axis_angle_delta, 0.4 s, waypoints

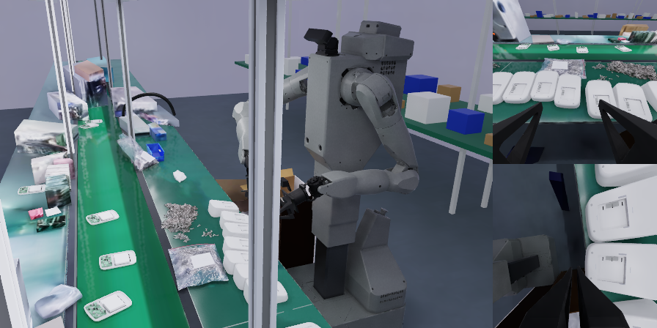R 439 68 56, 5 39 -92, 99 -14 -1, 8. L 451 256 139, 93 1 -36, 1 -100 -1, 89. Camera 1057 1634 883, -32 -88 -34, -94 34 0

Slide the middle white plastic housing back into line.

right position: 0.3 0.1 -0.6; rotation: 0.28 -0.95 0.11 0.8; gripper: 0.9
left position: 0.0 0.0 0.2
